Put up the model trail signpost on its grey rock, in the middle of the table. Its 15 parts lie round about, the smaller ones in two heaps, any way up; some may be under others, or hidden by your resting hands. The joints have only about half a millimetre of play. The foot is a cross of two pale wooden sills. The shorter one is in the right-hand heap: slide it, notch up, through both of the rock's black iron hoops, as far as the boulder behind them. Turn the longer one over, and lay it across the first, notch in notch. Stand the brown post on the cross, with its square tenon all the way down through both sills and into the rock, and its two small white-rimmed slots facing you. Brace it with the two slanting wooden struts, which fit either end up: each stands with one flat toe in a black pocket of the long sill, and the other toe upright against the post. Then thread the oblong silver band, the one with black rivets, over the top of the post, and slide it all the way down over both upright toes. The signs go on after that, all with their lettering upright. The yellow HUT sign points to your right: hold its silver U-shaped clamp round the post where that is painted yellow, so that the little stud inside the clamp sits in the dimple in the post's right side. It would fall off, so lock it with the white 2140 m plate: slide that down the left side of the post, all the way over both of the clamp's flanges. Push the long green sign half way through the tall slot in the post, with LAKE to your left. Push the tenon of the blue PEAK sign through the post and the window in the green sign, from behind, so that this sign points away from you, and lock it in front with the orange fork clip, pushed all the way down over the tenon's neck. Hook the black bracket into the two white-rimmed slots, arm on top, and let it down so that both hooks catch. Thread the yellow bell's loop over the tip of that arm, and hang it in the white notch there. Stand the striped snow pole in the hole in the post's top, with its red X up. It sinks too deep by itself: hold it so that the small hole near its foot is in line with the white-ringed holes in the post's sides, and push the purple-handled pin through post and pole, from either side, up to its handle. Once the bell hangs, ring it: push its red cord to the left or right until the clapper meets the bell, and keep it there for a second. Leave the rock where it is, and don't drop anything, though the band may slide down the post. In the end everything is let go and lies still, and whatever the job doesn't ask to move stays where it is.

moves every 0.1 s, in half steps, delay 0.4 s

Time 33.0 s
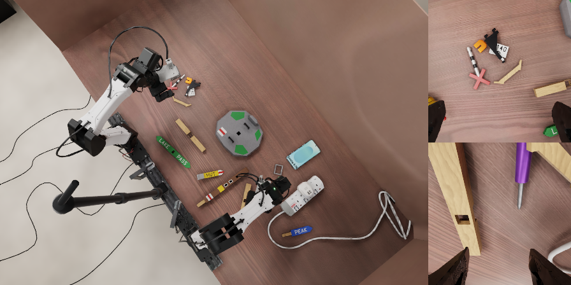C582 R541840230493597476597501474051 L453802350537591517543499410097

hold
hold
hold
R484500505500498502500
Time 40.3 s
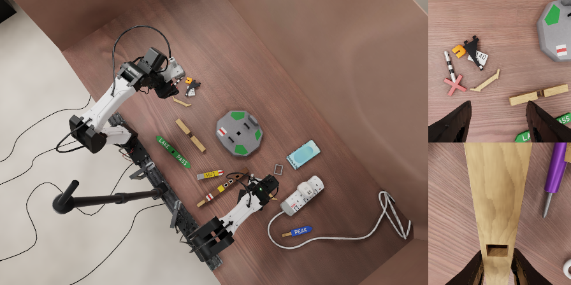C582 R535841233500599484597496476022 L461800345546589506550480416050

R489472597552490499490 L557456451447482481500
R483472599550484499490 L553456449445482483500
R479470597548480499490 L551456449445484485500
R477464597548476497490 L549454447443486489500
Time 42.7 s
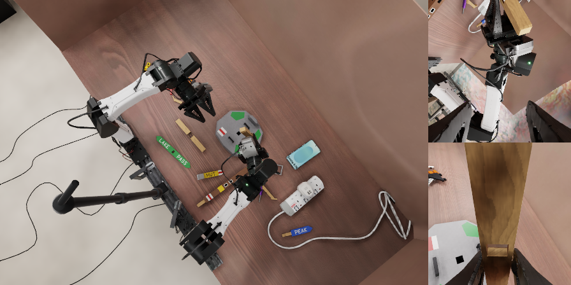C582 R533802300493536593590461522022 L496769307563534431568432529050

R436462500518470491490 L489492485492502502500
R438464497518472491490 L491490484494504500500
R444466497516474493490 L491492484494504498500
R448472495512478495490 L493492488
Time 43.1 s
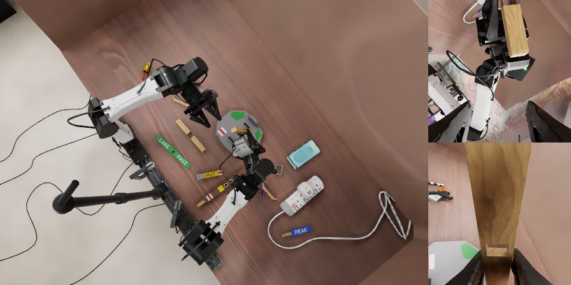C582 R526795302482524595583451528022 L500768303562530428570437534050

R450476495512480495490 L494496492
R456480494510482495490 L498498496
R458482494508482498490
R458480494508482496490
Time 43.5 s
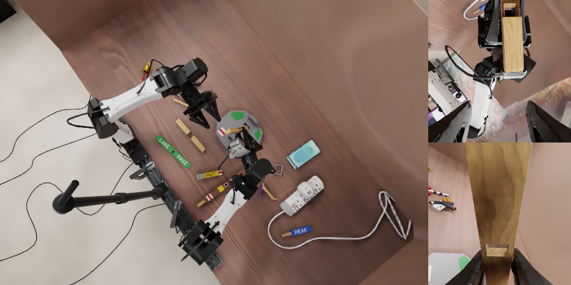C582 R522791303474518595577445531022 L499768301562529427571439535050

R456478494510482495490
R460480494508484496490
R466486494504488498490
R470490494504490500490
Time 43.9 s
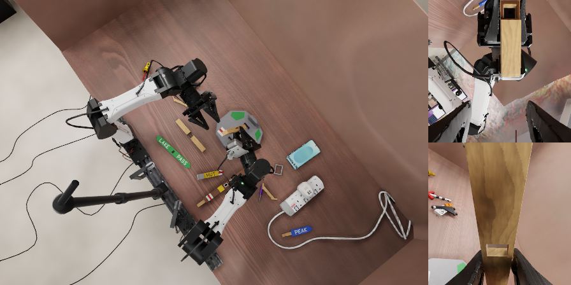C582 R520790303471515594574441532022 L498767301561528426571439536050

R470490494502490500490
R470490494502490502490
R470490494502490502490
R476492493502492502490
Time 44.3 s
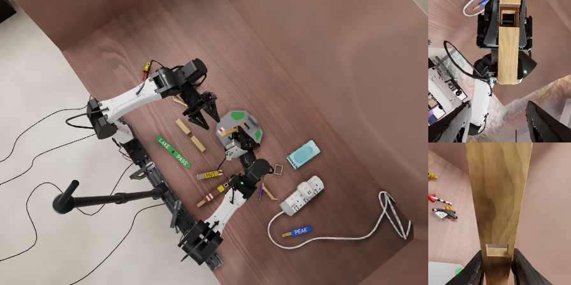C582 R518788303468513594572439533022 L498767301561528426571439536050

R486496497
R494498498
hold
hold
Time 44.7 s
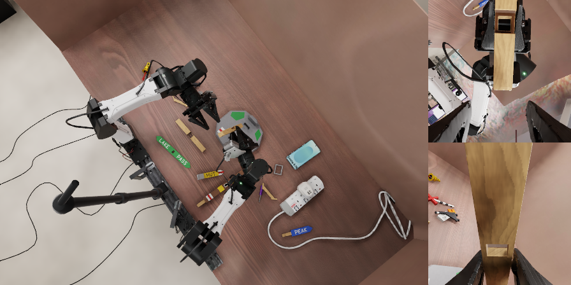C582 R516787303465512593571438534022 L498767301561528426571439536050

hold
hold
L506502492
L513504483
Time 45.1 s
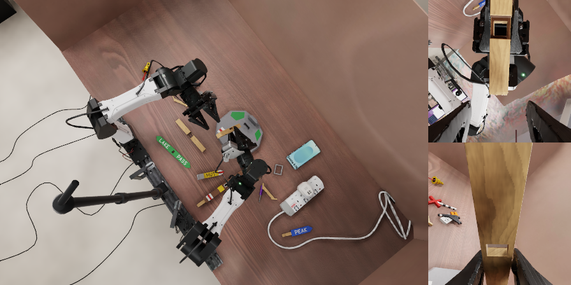C582 R515787303464511592570438535022 L498767301561528426571439536050

L515506479500498502500
L513510481500496506500
L510512491501494510500
L510512493501494510500
